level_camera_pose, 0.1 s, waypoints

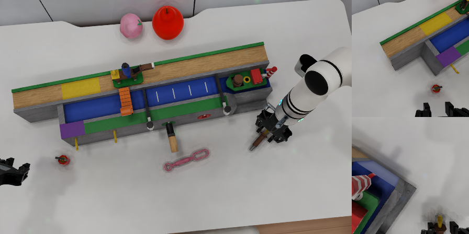R 229 906 193, -11 99 -12, 74 0 -67, 31. L -330 760 93, 11 94 34, 95 0 -32, 30. Camera 932, 0 97 25, 100 0 0
R557727298489599488574500433031 L417690273511594534595500468030

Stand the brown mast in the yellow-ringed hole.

R557728298490599489575500433030
